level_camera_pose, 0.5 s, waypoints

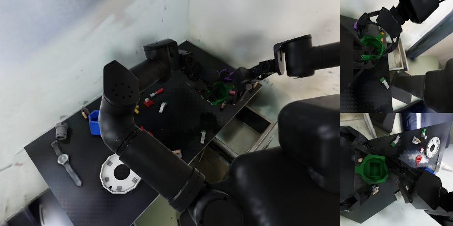R 218 645 536, -63 77 9, -32 -36 87, 94. L 190 619 492, 60 79 -12, -65 40 -64, 7. Camera 767, 1 83 56, 100 -1 0
R554661384437577509468464587094 L547655373560579488435540436007

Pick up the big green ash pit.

R553662384437577509467463587048 L547655373560579488435540436000
